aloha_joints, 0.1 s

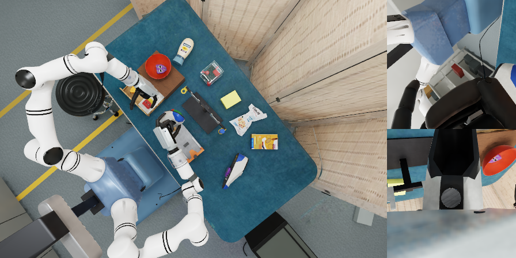R joints 74 -78 2 -84 -103 67 -45, 407 65 294, 58 40 -71, -23 92 33, 72, tips -32 59 139, -35 144 137, -30 80 72, -46 83 66, -64 89 60. L joints -57 -50 -58 -68 -129 74 166, 343 191 317, -70 -62 -35, 62 -29 -73, 90, tips 36 50 139, 37 154 135, 32 81 71, 49 85 65, 65 90 57. Camera 438 -59 1235, 2 3 -100, 78 -63 -1
[-0.995, -0.877, -1.008, -1.186, -2.248, 1.292, 2.893, 0.93, 0.036, 0.050, 0.139, 0.037, 0.154, 0.135, 0.032, 0.081, 0.071, 0.049, 0.085, 0.065, 0.065, 0.090, 0.057, 1.292, -1.362, 0.039, -1.463, -1.793, 1.163, -0.777, 0.75, -0.032, 0.059, 0.139, -0.035, 0.144, 0.137, -0.030, 0.080, 0.072, -0.046, 0.083, 0.066, -0.064, 0.089, 0.060]

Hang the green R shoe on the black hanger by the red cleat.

[-0.950, -0.812, -1.010, -1.294, -2.191, 1.218, 2.905, 1.00, 0.036, 0.050, 0.139, 0.038, 0.154, 0.135, 0.032, 0.081, 0.071, 0.049, 0.085, 0.065, 0.065, 0.090, 0.057, 1.337, -1.389, 0.048, -1.432, -1.726, 1.059, -0.840, 0.28, -0.032, 0.059, 0.139, -0.035, 0.144, 0.137, -0.029, 0.080, 0.072, -0.046, 0.083, 0.066, -0.064, 0.089, 0.060]
